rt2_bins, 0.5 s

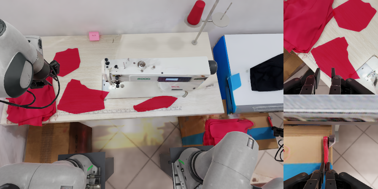R 153 -849 -92, 46 -2 -89, 0 -100 2, 7. L 369 338 258, 7 8 -99, 71 -70 0, 26. Camera 79 2 926, 31 -5 -95, -6 -100 4

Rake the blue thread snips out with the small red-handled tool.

0 130 127 127 128 128 128 254 128 128 128 128 128 128 179
